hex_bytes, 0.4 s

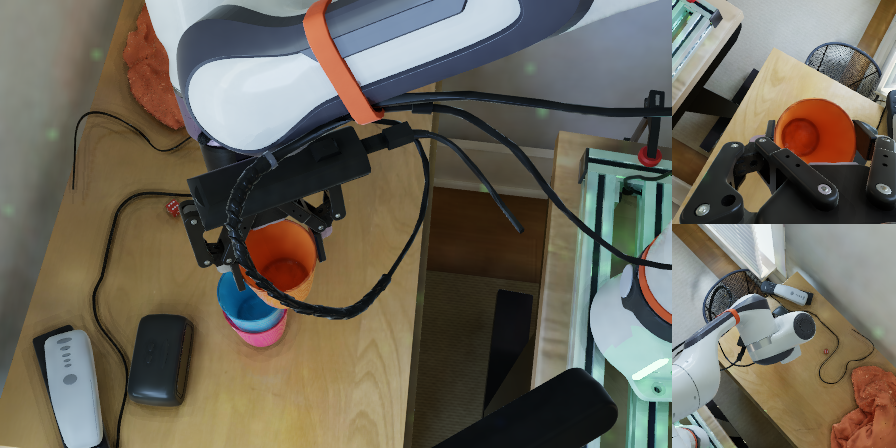R -53 717 305, 15 91 -39, -93 -1 -37, 77. Camera 967, 0 90 44, 100 0 0

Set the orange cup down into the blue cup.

75F81A8A58087FA7FF661
